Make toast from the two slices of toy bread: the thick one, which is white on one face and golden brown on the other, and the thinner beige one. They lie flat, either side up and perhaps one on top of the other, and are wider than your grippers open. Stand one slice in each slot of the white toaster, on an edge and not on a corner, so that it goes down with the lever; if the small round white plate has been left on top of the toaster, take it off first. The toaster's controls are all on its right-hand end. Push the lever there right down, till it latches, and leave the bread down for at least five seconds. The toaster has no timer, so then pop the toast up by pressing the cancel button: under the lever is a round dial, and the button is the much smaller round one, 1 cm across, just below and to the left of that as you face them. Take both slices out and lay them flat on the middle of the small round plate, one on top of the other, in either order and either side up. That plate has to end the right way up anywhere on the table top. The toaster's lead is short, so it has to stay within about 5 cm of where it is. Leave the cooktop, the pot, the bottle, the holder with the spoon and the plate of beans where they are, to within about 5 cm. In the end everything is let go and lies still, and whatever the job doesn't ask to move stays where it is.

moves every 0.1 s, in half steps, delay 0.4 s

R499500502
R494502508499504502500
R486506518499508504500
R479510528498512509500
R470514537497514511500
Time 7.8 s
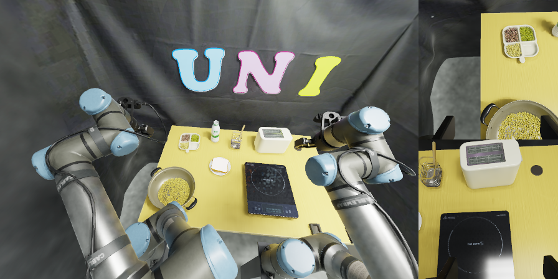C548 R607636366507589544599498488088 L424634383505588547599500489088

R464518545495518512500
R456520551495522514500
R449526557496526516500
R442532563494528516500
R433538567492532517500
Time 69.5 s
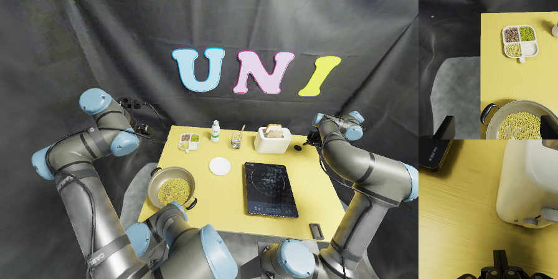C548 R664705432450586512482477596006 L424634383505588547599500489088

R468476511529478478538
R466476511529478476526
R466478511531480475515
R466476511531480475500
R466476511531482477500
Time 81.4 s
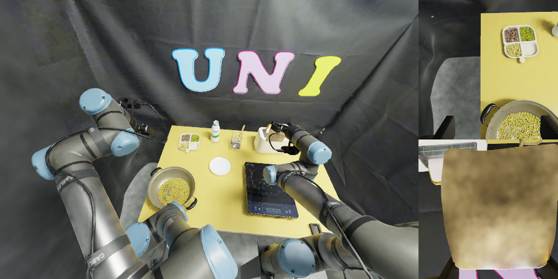C548 R593641415489537592401489493085 L424634383505588547599500489088

hold
R494506508496498501490
R476526525488496501490
R447560549474494503490
R417594569462492504490
R392624578449492503490
R373650577440492501490
R358670566434492499490
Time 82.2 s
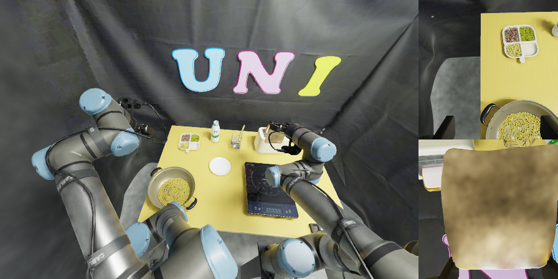C548 R589638411487542590401487492086 L424634383505588547599500489088

R352686549431494496490
R350694529428496492490
R357696507429498488490
R368688485432500485490
R384672468439502481490
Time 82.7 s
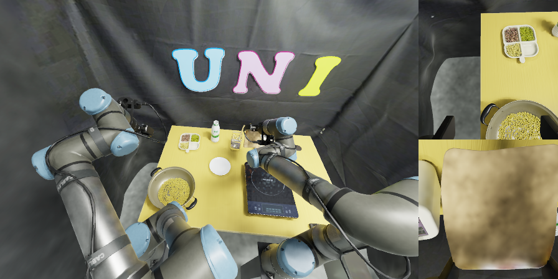C548 R562671429481577561402482493086 L424634383505588547599500489088

R402650459447502481490
R423624458456502481490
R445594463467502484490
R467556476480502489490
R487526489491500496490
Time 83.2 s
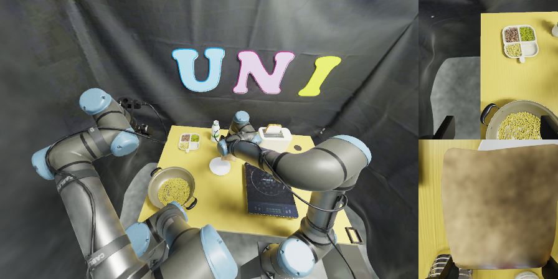C548 R532712428491599514400491500086 L424634383505588547599500489088

R497508497
hold
hold
hold
R502514499
